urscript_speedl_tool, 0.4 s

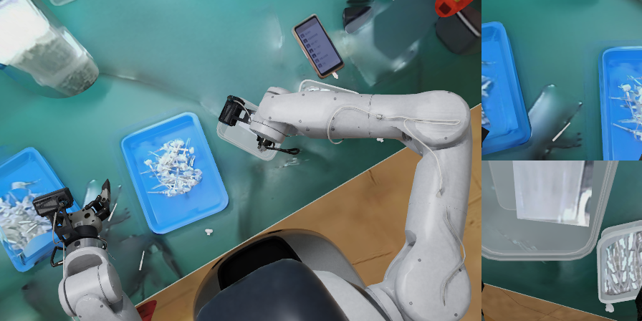R 80 1255 208, 2 100 7, 40 -7 91, 120. L -353 1098 38, -30 55 78, 93 1 36, 121. Camera 1360, 0 100 10, 100 0 0

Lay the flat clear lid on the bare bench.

speedl(in_tool([0.055, -0.022, 0.003, 0.08, -0.01, 0.06]), a=5) # right
rq_move(1) # right
speedl(in_tool([0.000, 0.000, 0.000, 0.00, 0.00, 0.00]), a=5) # left
rq_move(0) # left
